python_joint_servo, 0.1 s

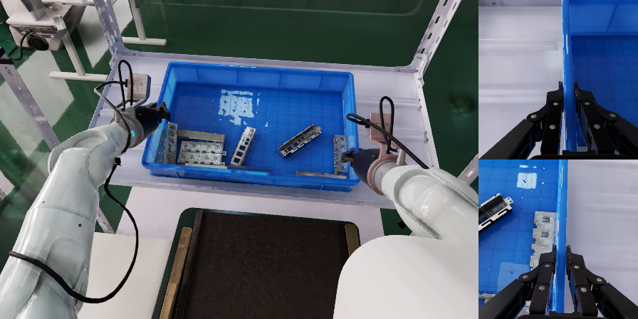R joints 102 -71 -70 78 -146 -70 147, 719 -121 396, 78 4 -63, 5 -100 0, 11. L joints -97 56 47 -39 124 35 -91, 802 404 407, 88 5 -47, 5 -100 0, 11. Camera 125 86 1062, 62 9 -78, 14 -99 0
right.servo_j([1.788, -1.247, -1.217, 1.354, -2.554, -1.227, 2.572])
right.gripper.move(0.011)
left.servo_j([-1.689, 0.972, 0.827, -0.682, 2.172, 0.605, -1.591])
left.gripper.move(0.011)

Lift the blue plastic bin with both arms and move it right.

right.servo_j([1.779, -1.186, -1.209, 1.371, -2.531, -1.197, 2.541])
right.gripper.move(0.000)
left.servo_j([-1.668, 0.989, 0.841, -0.772, 2.291, 0.635, -1.739])
left.gripper.move(0.000)
